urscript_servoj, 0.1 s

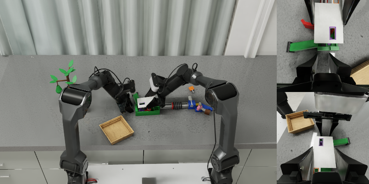R joints 21 104 -73 53 59 -99, 307 -13 70, -4 70 -72, 100 8 2, 57. L joints -21 101 -67 -37 55 89, 310 77 25, 3 -50 -87, -100 -6 0, 29. Camera -653 64 1065, 71 -2 -70, -2 -100 0
servoj([0.3593, 1.8239, -1.2666, 0.9235, 1.0255, -1.7271]) # right
rq_move(110) # right
servoj([-0.3596, 1.7548, -1.1753, -0.6452, 0.9572, 1.5519]) # left
rq_move(181) # left

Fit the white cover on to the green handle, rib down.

servoj([0.3606, 1.8332, -1.2600, 0.9506, 1.0248, -1.7324]) # right
rq_move(213) # right
rq_move(179) # left
